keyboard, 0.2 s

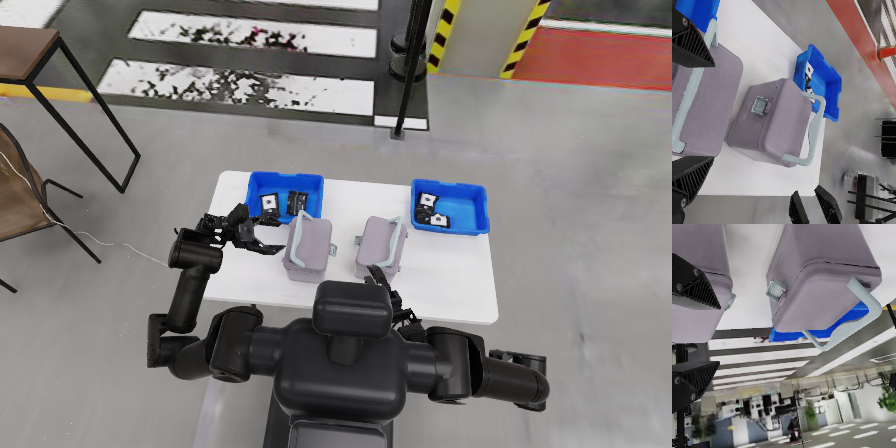R 136 1091 436, -35 31 88, 11 -92 37, 47. L -147 1036 538, 82 53 21, 22 4 -98, 78. Camera 1343, 2 87 49, 100 -2 0

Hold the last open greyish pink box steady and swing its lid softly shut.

esc
